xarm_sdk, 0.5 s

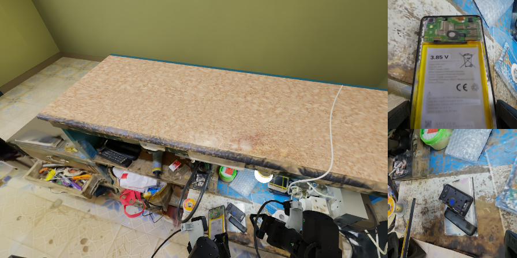R 228 -237 109, 71 16 -69, -34 -78 -53, 90. L 235 -81 51, 47 -61 -64, -15 -77 62, 72. Camera 128 22 733, 65 -18 -74, -27 -96 0
right.set_servo_cartesian([227.5, -237.1, 109.3, -142.5, -29.7, -44.7])
right.set_gripper_position(775)
left.set_servo_cartesian([235.5, -81.1, 51.5, 136.1, -27.0, 12.3])
left.set_gripper_position(622)

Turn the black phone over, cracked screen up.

right.set_servo_cartesian([251.2, -202.3, 126.8, -125.8, -14.7, -58.1])
left.set_servo_cartesian([248.2, -92.6, 105.3, 115.3, -7.0, 25.9])
left.set_gripper_position(533)
